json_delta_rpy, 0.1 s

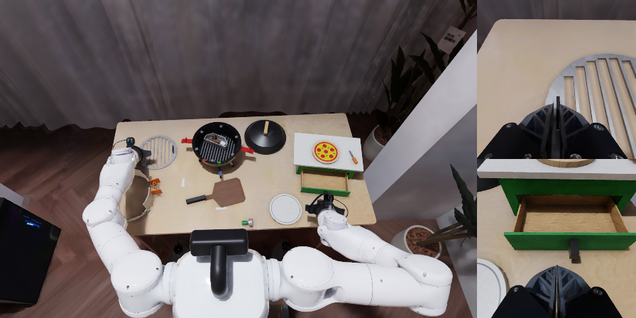R 347 -392 64, 70 -10 -71, -14 -99 0, 0. L 645 419 20, 64 5 -77, 7 -100 0, 4. Camera -100 -43 1224, 50 -1 -87, -3 -100 -1

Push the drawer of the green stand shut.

{"right": {"position": {"x": 14.7, "y": -1.3, "z": -6.1}, "rotation": {"roll": 0.1, "pitch": 0.0, "yaw": 0.1}}, "left": {"position": {"x": 0.6, "y": -1.0, "z": 17.1}, "rotation": {"roll": -0.1, "pitch": -0.2, "yaw": -0.4}, "grip": 0.00}}
